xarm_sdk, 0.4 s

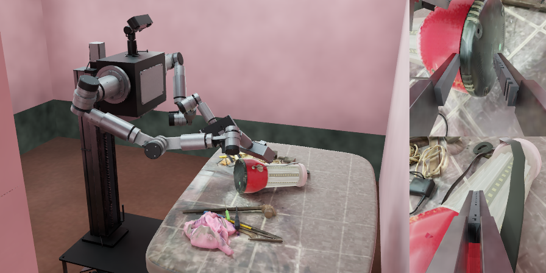R 618 -2 133, 32 70 -64, 90 -43 -2, 0. L 483 -37 145, 65 -25 -72, -60 -75 -28, 33. Camera 940 -1679 862, -32 88 -34, 94 34 0
right.set_servo_cartesian([617.8, -1.5, 132.8, -178.4, -50.2, 63.4])
right.set_gripper_position(0)
left.set_servo_cartesian([482.9, -37.3, 145.0, -158.6, -39.5, -52.5])
left.set_gripper_position(301)

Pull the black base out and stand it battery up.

right.set_servo_cartesian([618.3, -3.5, 125.0, -179.1, -48.7, 63.9])
left.set_servo_cartesian([483.7, -36.3, 146.8, -158.2, -39.7, -52.4])
left.set_gripper_position(293)
